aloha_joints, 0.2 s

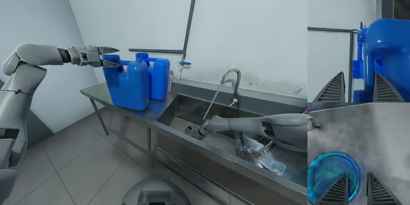R joints 18 -55 -110 -77 61 -28 19, 523 -289 29, 20 23 -95, 74 -67 0, 43. L joints 17 54 -8 -96 6 -26 -56, 668 255 742, 77 -63 -10, -10 4 -99, 71. Base. Camera 47 24 806, 84 -1 -55, 0 -100 1
[0.305, 0.936, -0.148, -1.674, 0.098, -0.457, -0.985, 0.59, 0.312, -0.954, -1.927, -1.339, 1.067, -0.497, 0.327, 0.36, 0.000, 0.000, 0.000]

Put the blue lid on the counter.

[0.305, 0.936, -0.148, -1.674, 0.098, -0.457, -0.985, 0.60, 0.300, -0.946, -1.927, -1.325, 1.067, -0.484, 0.322, 0.00, 0.000, 0.000, 0.001]
